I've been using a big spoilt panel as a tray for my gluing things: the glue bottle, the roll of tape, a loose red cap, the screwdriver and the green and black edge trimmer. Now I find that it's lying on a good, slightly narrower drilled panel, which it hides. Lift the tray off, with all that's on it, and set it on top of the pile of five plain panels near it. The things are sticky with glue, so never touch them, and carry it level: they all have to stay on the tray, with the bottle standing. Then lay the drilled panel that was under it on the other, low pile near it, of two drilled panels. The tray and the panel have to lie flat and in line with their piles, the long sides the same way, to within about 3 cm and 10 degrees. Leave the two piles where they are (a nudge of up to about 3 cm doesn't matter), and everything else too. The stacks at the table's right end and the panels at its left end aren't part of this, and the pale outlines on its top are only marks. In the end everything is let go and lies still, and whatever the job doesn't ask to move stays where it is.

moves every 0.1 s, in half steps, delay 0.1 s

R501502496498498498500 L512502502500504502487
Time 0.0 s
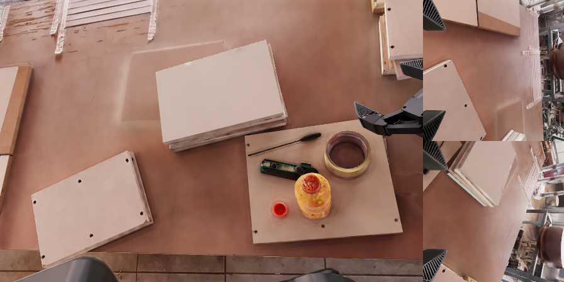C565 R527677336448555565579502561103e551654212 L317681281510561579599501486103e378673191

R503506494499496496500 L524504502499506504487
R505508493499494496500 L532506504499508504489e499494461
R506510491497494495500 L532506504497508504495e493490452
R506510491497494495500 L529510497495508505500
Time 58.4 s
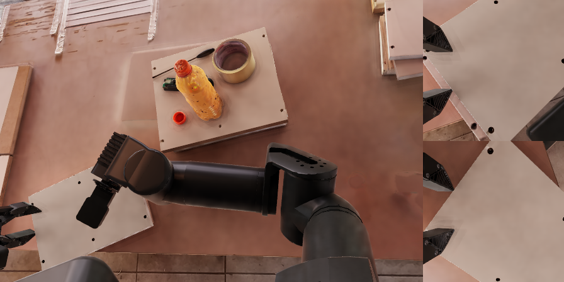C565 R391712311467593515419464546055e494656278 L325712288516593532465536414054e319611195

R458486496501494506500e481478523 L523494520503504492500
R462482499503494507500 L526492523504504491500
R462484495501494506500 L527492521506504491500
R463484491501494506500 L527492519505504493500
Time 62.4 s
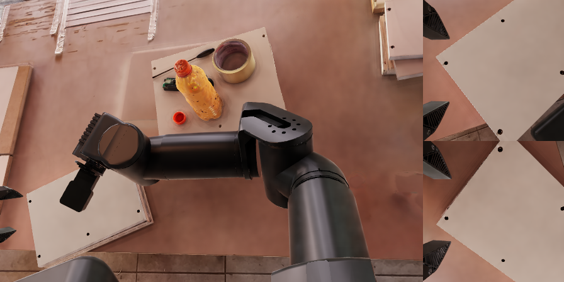C565 R385705318467593514418464544092e490643289 L317705293515594531466535413091e319614198

R496484509502500500506 L502486509502500500506
hold
hold
hold
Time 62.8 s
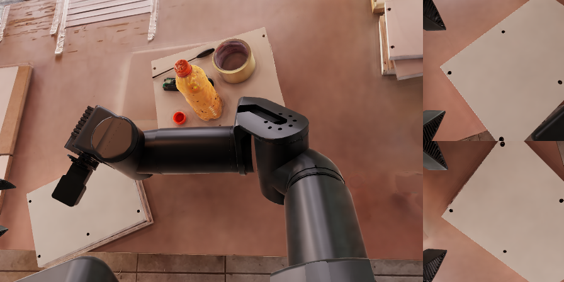C565 R384702319467593514418464544104e489641290 L318701295515593533465536413103e319614198

hold
hold
hold
hold
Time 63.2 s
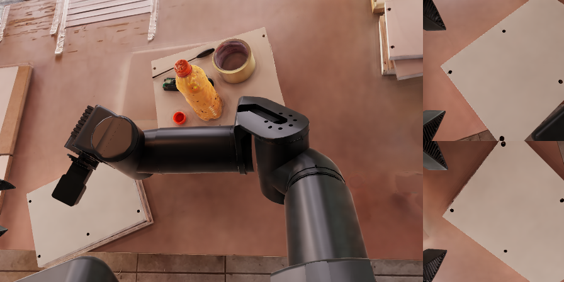C565 R384702320467593515418464544104e489641290 L318702295515593533466536413103e319614198

hold
hold
hold
hold
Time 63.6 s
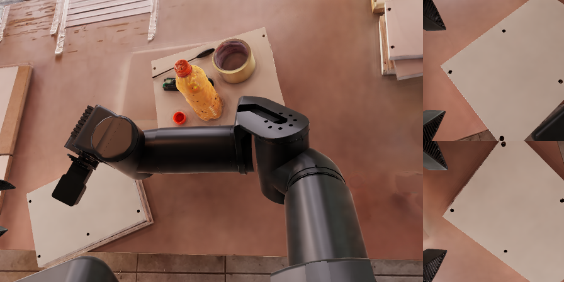C565 R384702320467593515418464544104e489641290 L318701295515593533466536413103e319614198

hold
hold
hold
hold
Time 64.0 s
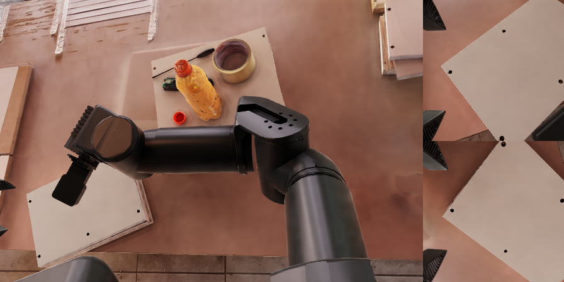C565 R384702320467593515418464544104e489641290 L318701295515593533466536413103e319614198

done
